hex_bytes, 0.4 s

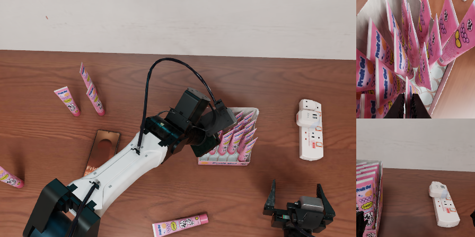R 270 682 157, 16 6 98, 98 -15 -15, 96. L 95 727 313, 59 76 28, 42 1 -91, 6. Camera 878, 0 90 44, 100 0 0

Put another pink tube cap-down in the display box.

8008008008008008000007C37FE8407EF7DA7E4FFF
